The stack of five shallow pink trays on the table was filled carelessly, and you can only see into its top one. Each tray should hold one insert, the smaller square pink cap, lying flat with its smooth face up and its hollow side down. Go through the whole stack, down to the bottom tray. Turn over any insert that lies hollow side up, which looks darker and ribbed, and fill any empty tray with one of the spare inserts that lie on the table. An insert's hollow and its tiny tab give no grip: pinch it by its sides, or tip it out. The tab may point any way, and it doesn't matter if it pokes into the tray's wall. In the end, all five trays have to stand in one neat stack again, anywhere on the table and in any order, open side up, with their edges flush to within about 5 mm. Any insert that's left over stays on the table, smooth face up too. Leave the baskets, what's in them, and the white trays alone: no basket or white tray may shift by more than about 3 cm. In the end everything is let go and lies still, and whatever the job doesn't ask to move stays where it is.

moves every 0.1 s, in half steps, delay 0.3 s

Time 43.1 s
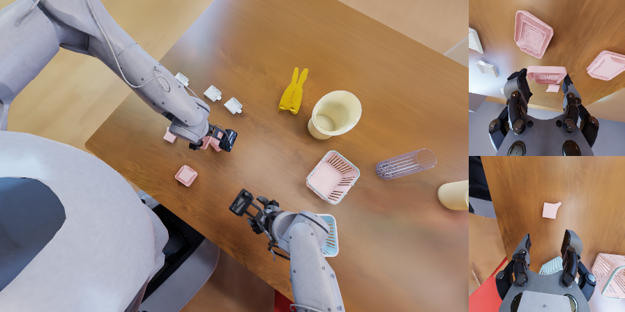C575 R518695252465591524558500582065e539607163 L469700315502599514470514406063e412599346

L433500481493478471490
L430500482492476473490
L430500482492476473490
L433498481492476473490
L429500480490476473490
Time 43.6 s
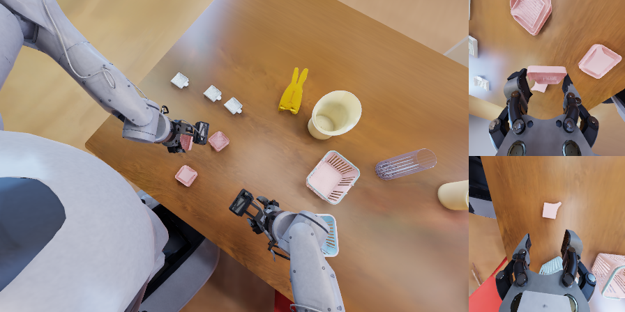C575 R518695252465591524558500582065e539607163 L454700312527595512494514401063e386599348

L428500482490476473490e392492461
L428502484492476475490
L430502482492476475490
L430502482492476475490
L426504483494476476490
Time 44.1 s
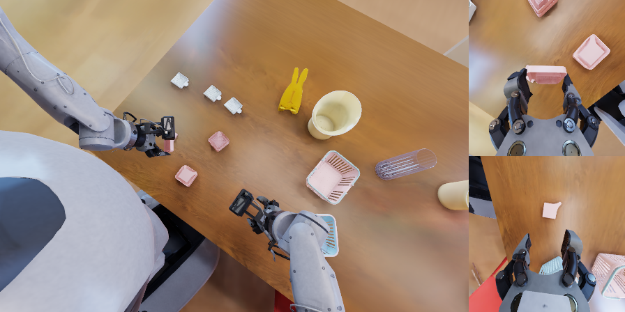C575 R518695252465591524558500582065e539607163 L440698308551585514517506402063e361598341

L431508487494476476490
L437512488492476475490
L449518489497482472490
L457524489503490472490
L470530488509496471490
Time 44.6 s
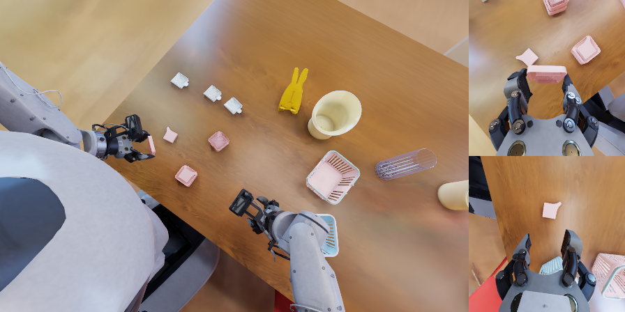C575 R518695252465591524558500582065e539607163 L427697305568569523538493408062e351598335

L479532493514498470490
L489522493507500481490e500544477
L493522496505502487490e497534479
L498518500508500484490
L496522499508500485490
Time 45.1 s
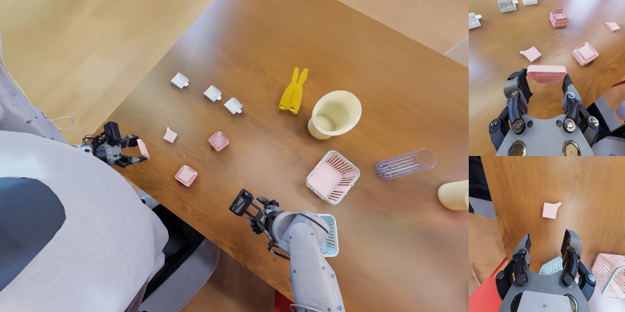C575 R518695252465591524558500582065e539607163 L421702304582548530540489409062e353610331

L497518497505500487490
L496512499504500493490
L499512498505500489490
L500512500509500482490
L498516500509500480490e493542455
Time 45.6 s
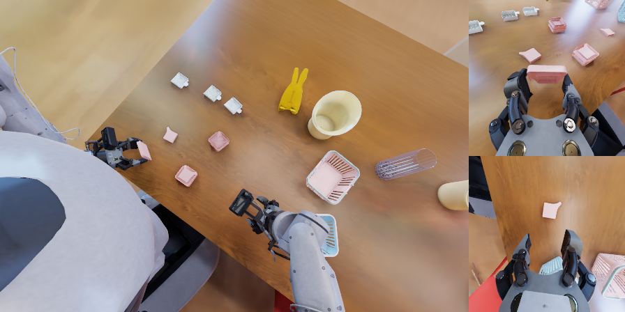C575 R518695252465591524558500582065e539607163 L421706304588536532538489408062e353618326

L496512499505500489490e483522463
L494506500508498484490
L496500499514498470490
L499504498509500480490
L496508499
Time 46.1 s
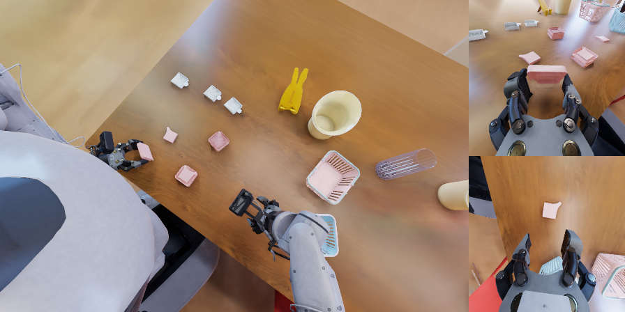C575 R518695252465591524558500582065e539607163 L421707304592518534536489408062e353626319

hold
hold
hold
hold
L500488500494500517490
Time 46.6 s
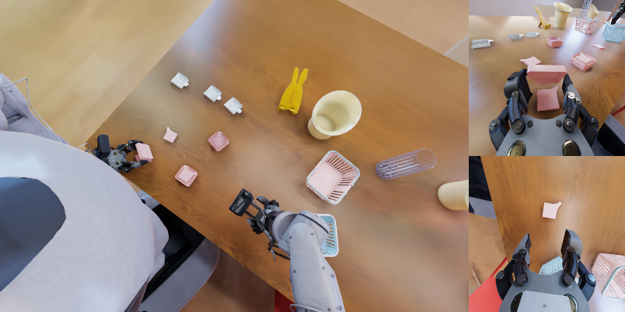C575 R518695252465591524558500582065e539607163 L421708304593508535535490407062e353628316

L500474500488500532490
L506464501483500533490
L514466501483500533490e473420541
L524472502492504533490e481430534
L532476504500510533490
L545482503502514533490
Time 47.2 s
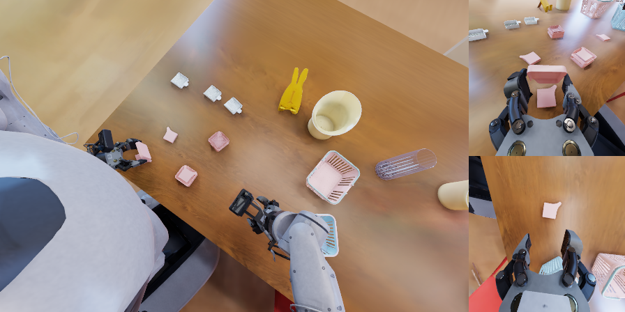C575 R518695252465591524558500582065e539607163 L422704303588535532537489408062e350617324

L552486505502516533490
L557486504502516532490
L558486506505514530490
L557488502504516532490
L556488498504516532490
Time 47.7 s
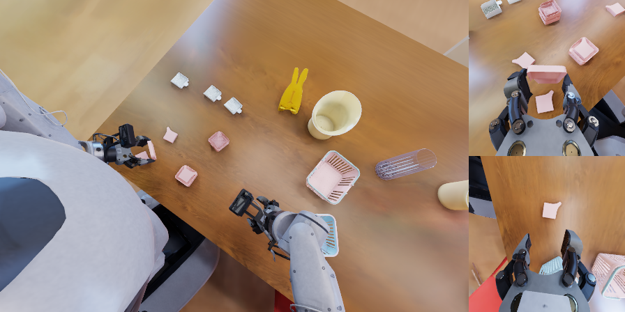C575 R518695252465591524558500582065e539607163 L431702303575562522527501404062e350605331

L555488493505516530490
L555488487503516530490e538530512
L547490485503516530490e543536511
L543490486503514530490
L533492484502516532490
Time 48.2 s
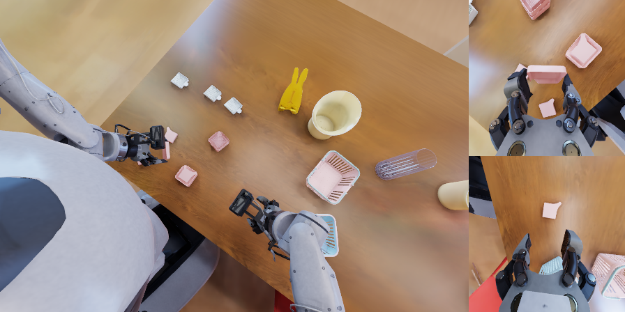C575 R518695252465591524558500582065e539607163 L442701302554583515511511401062e358607337

L533492486503518530490
L528494486505518530490
L526498486504516532490e583536505
L525498482504516532490e591534500
L523498481504514532490
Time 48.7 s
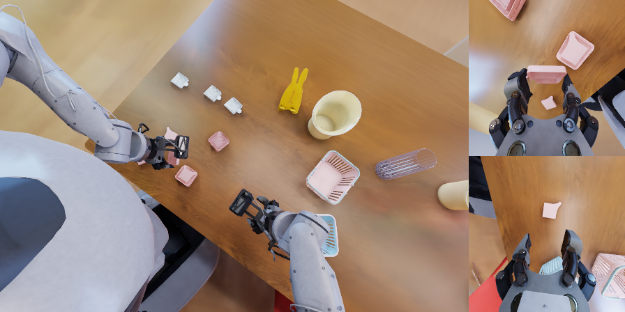C575 R518695252465591524558500582065e539607163 L448701298528595511492514401062e375615339

L521498481504516534490
L519500480504516534490
L519500480504516532490e624478498
L518500478504516534490e641450498
L517500488507518531490
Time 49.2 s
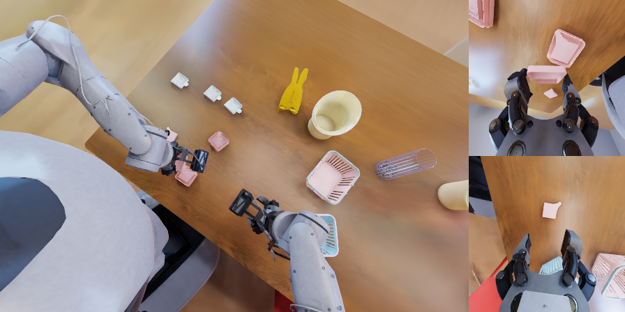C575 R518695252465591524558500582065e539607163 L452701293498599512474511404062e399620339

L517500492506514524490
L509500490505510522490e578468478
L507500498503506511490e553468487
L506500500504506509490
L503500497502506515490
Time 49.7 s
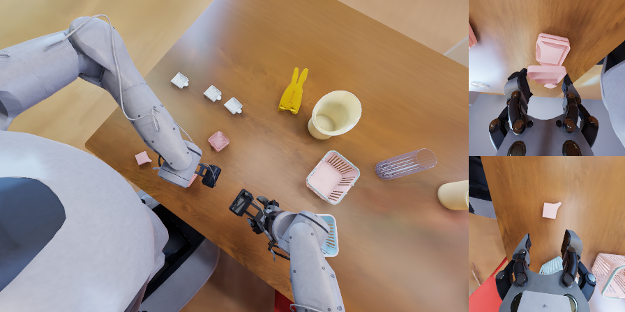C575 R518695252465591524558500582065e539607163 L455701287474595515461504408062e425614335

L505500489502508517490
L506502491504508517490e555476469
L505500495503506511490
L505500503
hold
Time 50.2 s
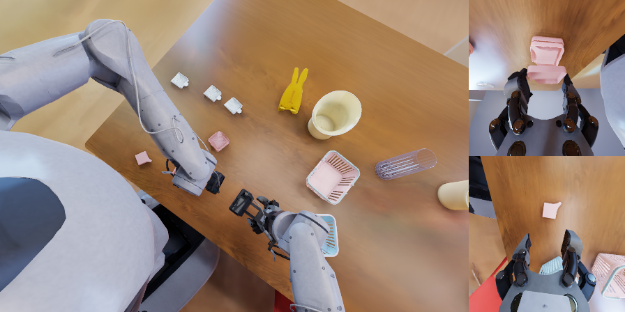C575 R518695252465591524558500582065e539607163 L456701284463591518455499411062e435610330

hold
hold
L500512502
L500526500
L499528498
L499522498e521484489
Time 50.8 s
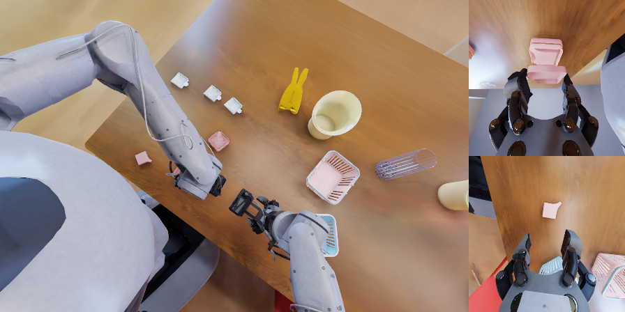C575 R518695252465591524558500582065e539607163 L457702285462591520454500411062e439608328

L499518498e526474488
L502514507
L501514504
L500514500e517484490
L498508500e517482492
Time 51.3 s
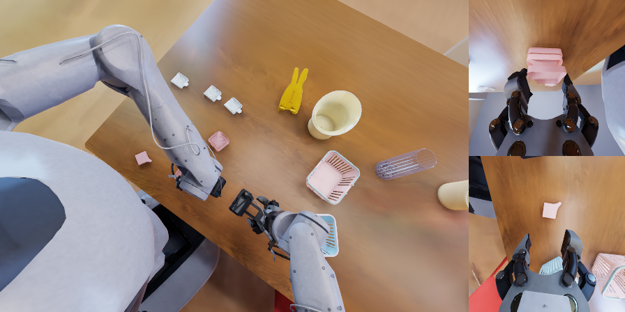C575 R518695252465591524558500582065e539607163 L456707284462590520454500411062e442607325

L502500507
hold
hold
L500502500500502500517
L500502500500502500517
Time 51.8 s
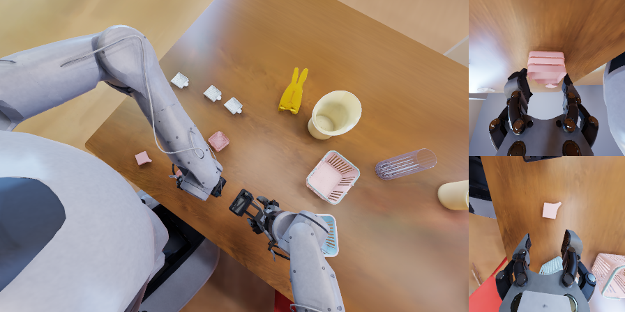C575 R518695252465591524558500582065e539607163 L456709284462590520454500411062e444605324

L500500500500500500513
hold
hold
hold
hold
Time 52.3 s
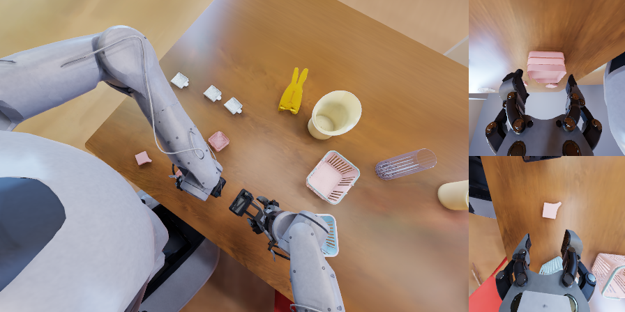C575 R518695252465591524558500582065e539607163 L456709284462590520453500412077e444604325

L496478501
L491456504
L479460509491510494500
L469478515485518486500e474446545
L451492521482522483500e460448554
L442498527482524483500
L435502527479524484500
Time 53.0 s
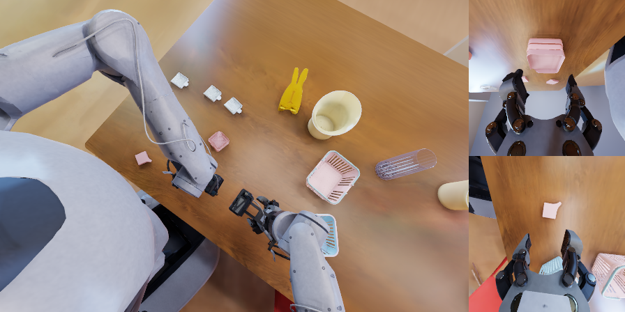C575 R518695252465591524558500582065e539607163 L453703286469593516448498414077e440599331

L436504525479524484500
L438504526479522484495
L436502525479522484495
L435502527479522484494e400472539
L434504525479522484500e393474533
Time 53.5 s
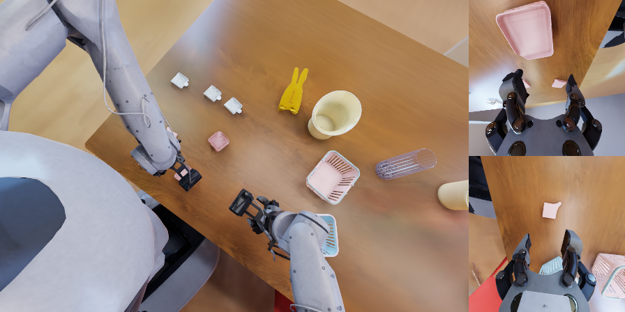C575 R518695252465591524558500582065e539607163 L440704292488599503430493429076e423589343

L434504525479520484500
L436504525479522484500
L459502516490512491500
L463502515491508494500
L467502510486514488500
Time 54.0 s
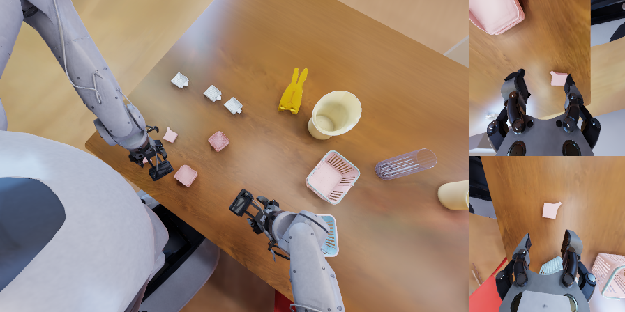C575 R518695252465591524558500582065e539607163 L426705298503599484415494448071e402582350

L460504519490512491500
L474502514495506497500
L481502512495506497495e468494498
L482502508493506494495e468496498
L481502510495504495500
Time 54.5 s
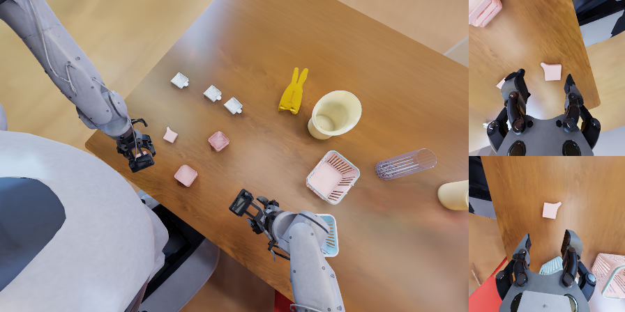C575 R518695252465591524558500582065e539607163 L419706301508597476410497456071e390578351

L483502508497506497500
L485502509497506497500
L486502507495504497500
L484502506495504497500
L488502505
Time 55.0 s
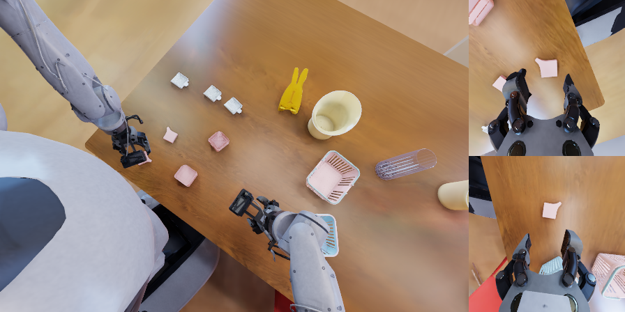C575 R518695252465591524558500582065e539607163 L415706302511595471408499462067e385576350

L493502504
hold
hold
hold
hold
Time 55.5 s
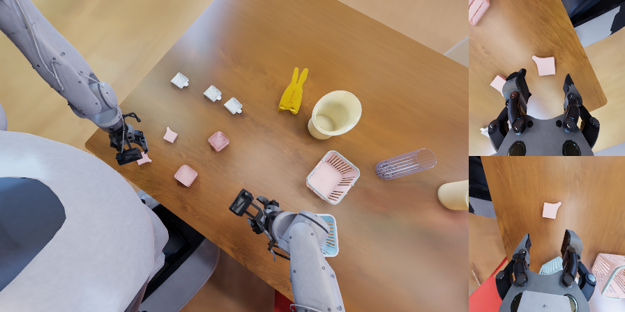C575 R518695252465591524558500582065e539607163 L413706303512594468407500464067e384577350

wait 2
L502522492
L505544487
L504552483500498502500
L503550480
L501530486
L500512494
L500502498500498500461
L500500498500498500461
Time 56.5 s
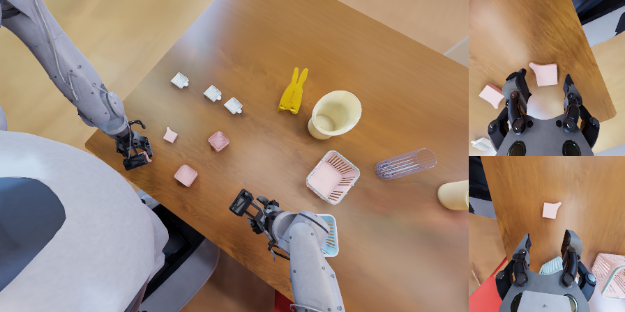C575 R518695252465591524558500582065e539607163 L414716300512594468407499463067e389585351

L500500498500500500473
L501500496500500500487
L501500496500500500487
L500500498500500500487
L500474498
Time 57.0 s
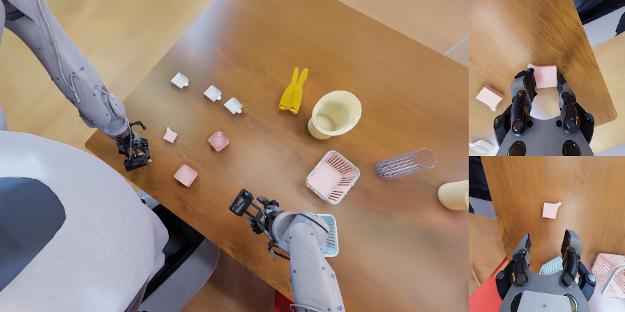C575 R518695252465591524558500582065e539607163 L414717301512594469407499462041e389585351

L500446498
L522434495500492498490e452454494
L541434492500486498490e454464493
L562454483499480498490
L573476479500476498490
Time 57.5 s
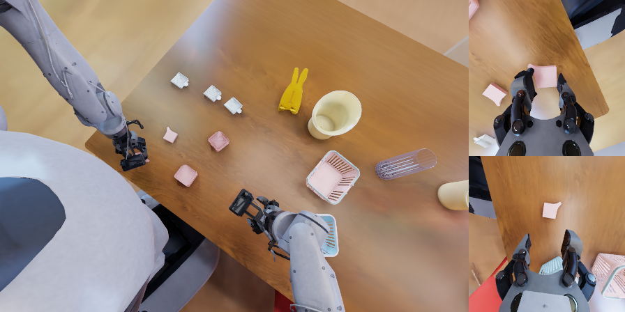C575 R518695252465591524558500582065e539607163 L415709300512594469408499461041e386582351

L563488479500478498490
L560490474499480498490
L566492475498478500490
L564492475500480500490
L559492478500480498490e523530500
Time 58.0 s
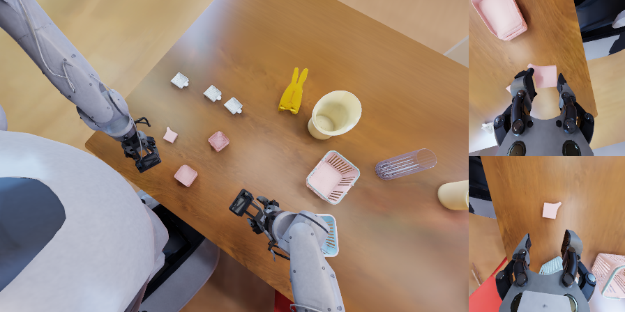C575 R518695252465591524558500582065e539607163 L430702295519594472418499442041e386581351

L551492478498482500490e517530498
L545494478498484500490
L539496485500488498490
L525498492500492500490
L520498495500494500490
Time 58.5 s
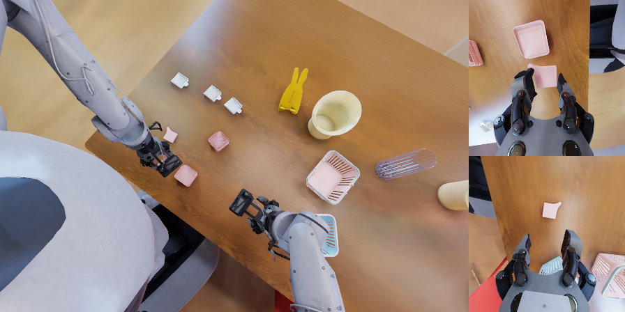C575 R518695252465591524558500582065e539607163 L444700290524594476430499429041e393587351

L521498497502494500490
L520498495500494500490
L517498496
L515500498500496498490
L515500498502494499490
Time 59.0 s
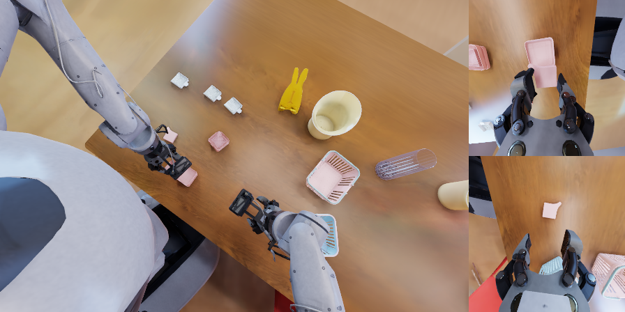C575 R518695252465591524558500582065e539607163 L450699288525594477435499424041e397589351

L513500497500494500490
L509500498
L506500501
hold
hold
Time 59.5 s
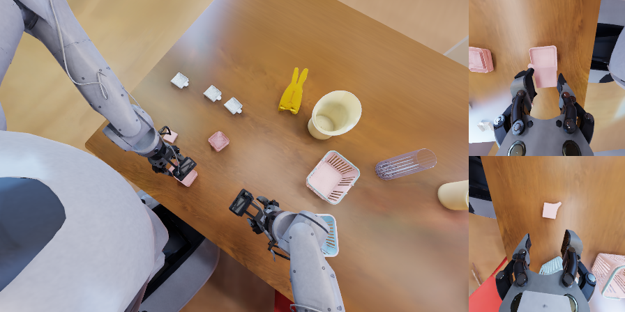C575 R518695252465591524558500582065e539607163 L453699287526594478438499422041e400591350

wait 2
L515514491
L527530482
L525532482
L517528488
L508524494
L503522497
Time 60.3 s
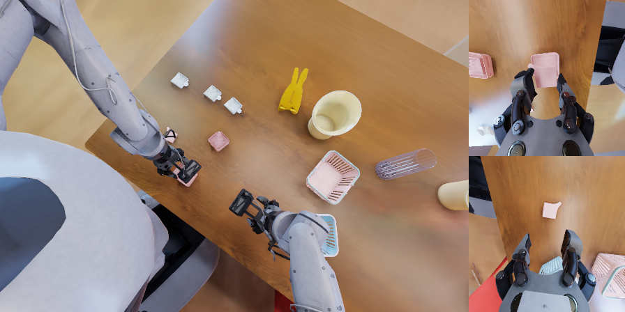C575 R518695252465591524558500582065e539607163 L457703284526594478438499422041e404594349

L500512498
L500504500
L500500500500500500514
L500500500500500500509
L500500500500500500506
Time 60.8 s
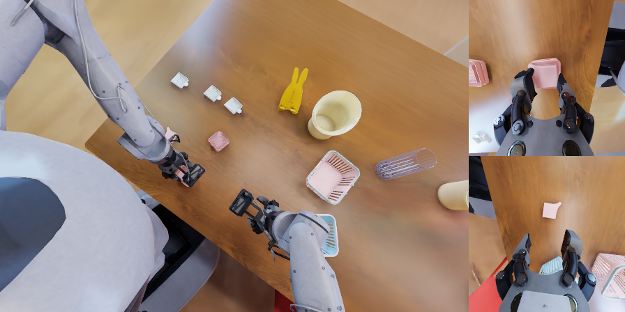C575 R518695252465591524558500582065e539607163 L458707284526594478438499422041e407597348

hold
hold
hold
L506474510
L512448517
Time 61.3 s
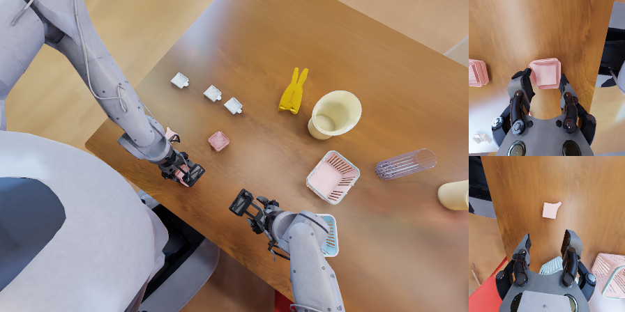C575 R518695252465591524558500582065e539607163 L458707283526594478438499422050e406596348

L531458539500506498510
L542484554500510498510e484484504
L550498570502508499507e489492503
L533500548
L534500546502504499509
L537502551500508500509
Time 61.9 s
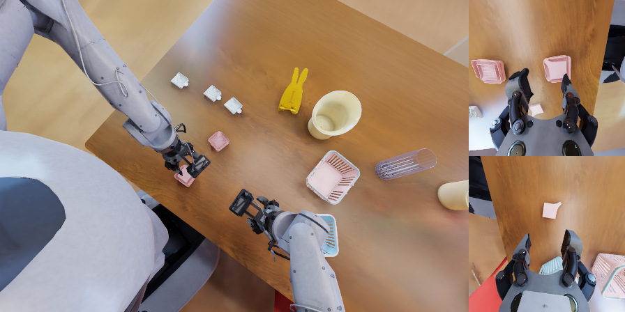C575 R518695252465591524558500582065e539607163 L464701293524594476433498426059e405592350

L549502566502506499506
L534502546
L532502543500504498510e504506499
L534502546500508500510e507508498
L538502553502506499506
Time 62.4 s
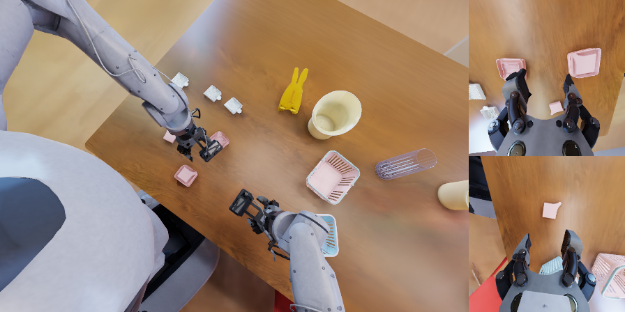C575 R518695252465591524558500582065e539607163 L473702305524594476430500429067e406590349

L531502539
L518502525500502500500
L515500520500504500506
L515500520500504500505
L515500520
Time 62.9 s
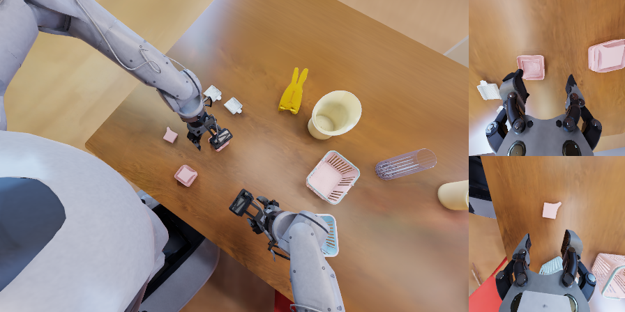C575 R518695252465591524558500582065e539607163 L479702314522594475426499433076e409591349

L513500516
L511498513500502500500
L511498513
L511500513500502498500
L511500513
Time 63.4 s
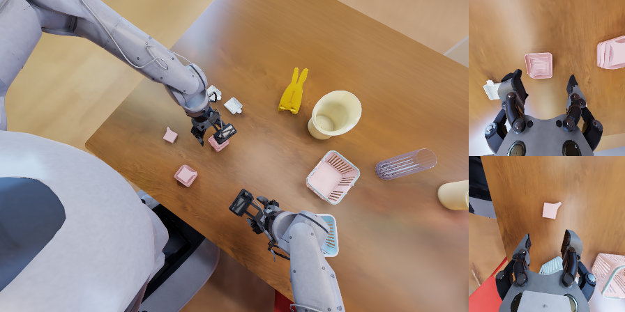C575 R518695252465591524558500582065e539607163 L482703318521594474424499435081e411591348

L506500508
hold
hold
hold
hold
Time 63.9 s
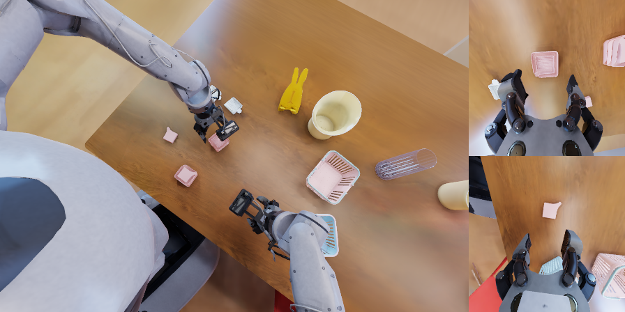C575 R518695252465591524558500582065e539607163 L484703320522594474424499435081e413591348

L500502498512498511500
L500506498521496522500
L506502491523496522500
L507504496523496522500
L507504498523494522500
L507506498525494523500
L505506497525494525500
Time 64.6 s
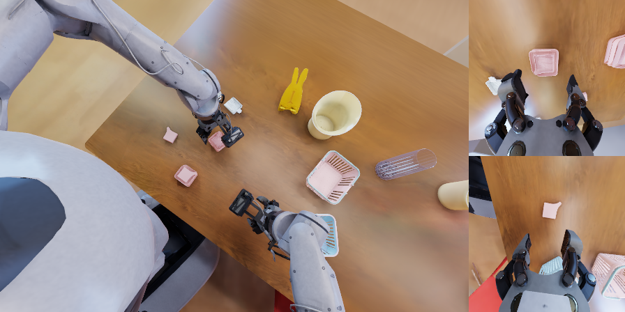C575 R518695252465591524558500582065e539607163 L484704320506599490427498432081e422591344

L503506497525494525500e555524460
L503508497525494523500e550530457
L504508493523494522500
L504508493523494524500
L503508497523494524500
